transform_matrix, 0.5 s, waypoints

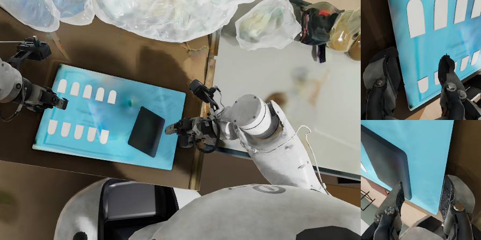R 272 -39 26, 1 54 -84, -25 -81 -53, 48. L 355 266 24, -2 -52 -86, -25 -83 50, 48. Camera 148 199 852, 18 -29 -94, -6 -96 29
right matrix: 0.968 -0.252 0.011 0.272 -0.217 -0.811 0.543 -0.039 -0.128 -0.528 -0.840 0.026; gripper: 0.048
left matrix: 0.968 -0.249 -0.017 0.355 -0.222 -0.827 -0.516 0.266 0.114 0.504 -0.856 0.024; gripper: 0.048

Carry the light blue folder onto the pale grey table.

right matrix: 0.972 -0.237 0.006 0.270 -0.198 -0.797 0.570 -0.021 -0.130 -0.555 -0.821 0.039
left matrix: 0.962 -0.270 -0.036 0.348 -0.245 -0.802 -0.545 0.245 0.118 0.534 -0.837 0.028
